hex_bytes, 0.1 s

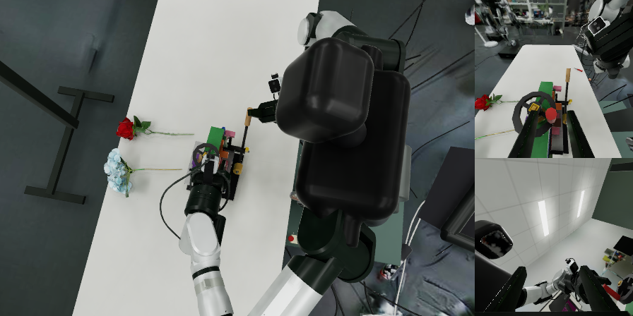R 78 845 332, -68 -70 -23, -73 68 9, 79. L -67 929 193, 15 50 86, 99 0 -17, 41. Camera 1250, 0 97 22, 100 0 0

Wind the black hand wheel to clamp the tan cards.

8008008008008008001878027FA82A8008008008A4
